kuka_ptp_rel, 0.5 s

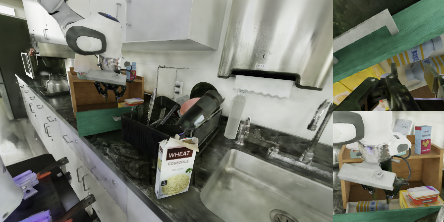R joints 7 -21 2 -155 30 142 -62, 424 110 170, 17 31 -94, -73 67 9, 42. Camera 91 -488 352, 75 58 -32, 63 -77 9

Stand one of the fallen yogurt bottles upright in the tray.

PTP_REL {A1 8.14, A2 9.27, A3 -0.67, A4 7.93, A5 -4.36, A6 -3.78, A7 -37.26}
GRIP(42.2)
